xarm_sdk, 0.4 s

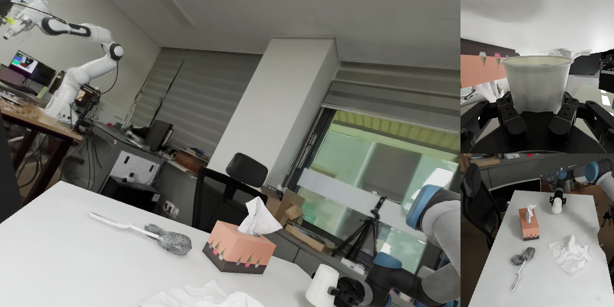R 599 -207 112, 0 100 -7, -100 0 1, 70. Camera 54 472 300, 94 -34 7, -33 -83 45
arm.set_servo_cartesian([599.1, -207.2, 111.6, 175.7, 86.0, -94.5])
arm.set_gripper_position(700)

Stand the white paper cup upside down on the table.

arm.set_servo_cartesian([598.7, -208.4, 84.6, 174.6, 86.0, -95.5])
